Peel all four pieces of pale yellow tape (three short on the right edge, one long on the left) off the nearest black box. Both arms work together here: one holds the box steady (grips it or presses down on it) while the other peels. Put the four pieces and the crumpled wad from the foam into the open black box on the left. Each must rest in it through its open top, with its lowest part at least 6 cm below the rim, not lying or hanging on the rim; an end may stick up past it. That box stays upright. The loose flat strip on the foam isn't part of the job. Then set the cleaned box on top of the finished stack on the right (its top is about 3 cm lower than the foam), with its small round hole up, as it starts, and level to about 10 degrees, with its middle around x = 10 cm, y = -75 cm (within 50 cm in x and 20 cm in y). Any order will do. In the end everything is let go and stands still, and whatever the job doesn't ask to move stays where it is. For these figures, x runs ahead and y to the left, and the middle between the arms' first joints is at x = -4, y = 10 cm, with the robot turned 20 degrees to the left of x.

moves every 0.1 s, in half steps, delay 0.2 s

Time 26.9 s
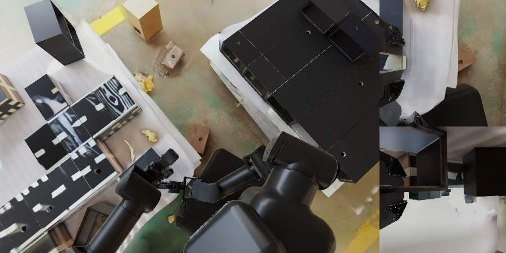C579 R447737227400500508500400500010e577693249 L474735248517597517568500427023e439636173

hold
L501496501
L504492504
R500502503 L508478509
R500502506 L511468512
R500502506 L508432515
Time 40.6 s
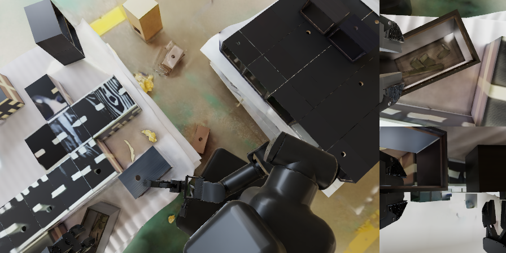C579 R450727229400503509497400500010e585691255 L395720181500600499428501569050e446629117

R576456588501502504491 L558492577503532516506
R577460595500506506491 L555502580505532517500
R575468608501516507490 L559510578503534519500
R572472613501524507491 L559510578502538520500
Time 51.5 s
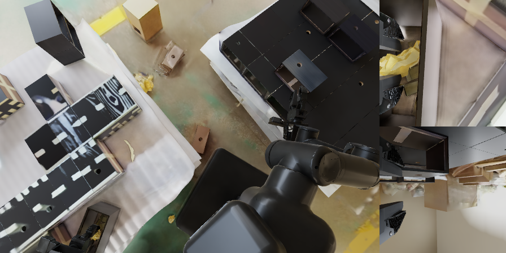C579 R640733344516500599500400500041e635654245 L392747169501600500528500596044e442642133

L497498503
L494498503
L496498504
L498500504
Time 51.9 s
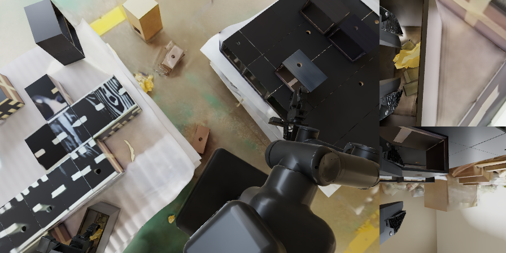C579 R640733344516500599500400500041e635654245 L391747169501600499528500596050e442642133

hold
hold
hold
L500478500
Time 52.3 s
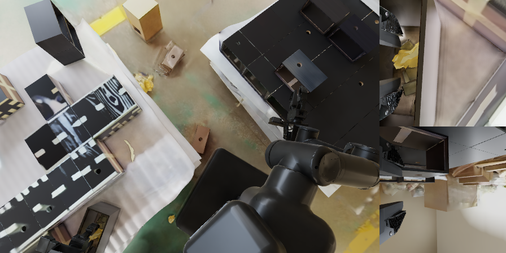C579 R640733344516500599500400500041e635654245 L391747170500600499528500596050e442641132

L500456500
L496426501
L496410501
L497402503
L499402501
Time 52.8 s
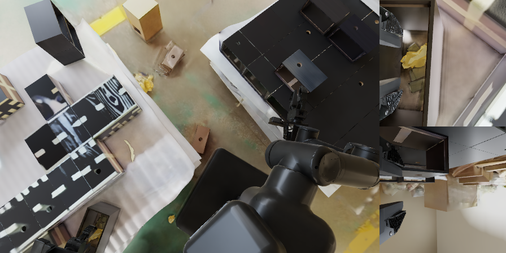C579 R640733344516500599500400500041e635654245 L392735169501600499528501596050e443638128

L509410498505500512500
L514416495507500520500
L522440488506500519500
L520460493505500514500
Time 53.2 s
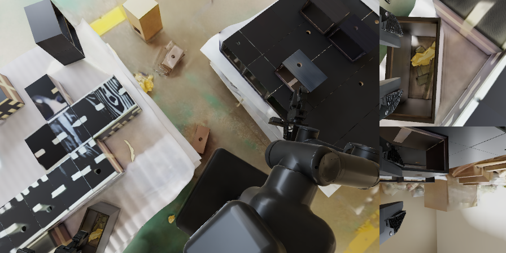C579 R640733344516500599500400500041e635654245 L393716169493600501528500596050e446631118

L513482494501500507500
L504494496
hold
hold
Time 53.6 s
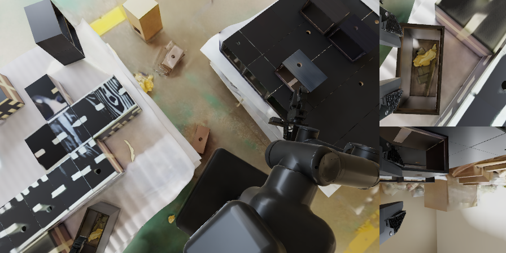C579 R640733344516500599500400500041e635654245 L396711168487599503528500596050e451628109

hold
hold
hold
hold
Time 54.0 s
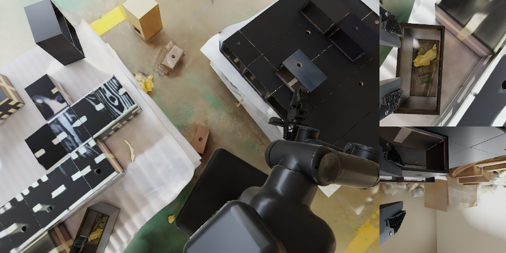C579 R640733344516500599500400500041e635654245 L396711168487599503528500596050e451628109

hold
hold
hold
hold
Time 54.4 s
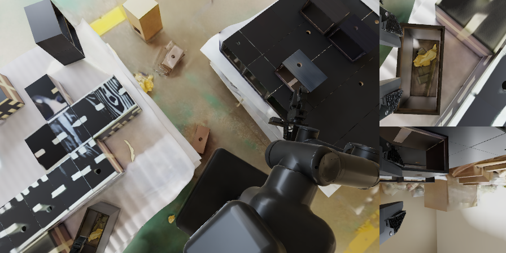C579 R640733344516500599500400500041e635654245 L396711168487599503528501596050e451628109

hold
hold
hold
hold
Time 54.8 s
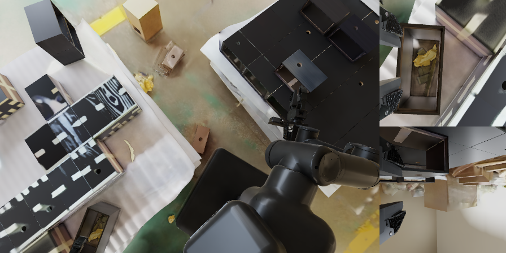C579 R640733344516500599500400500041e635654245 L396711168487599503528501596050e451628109

done
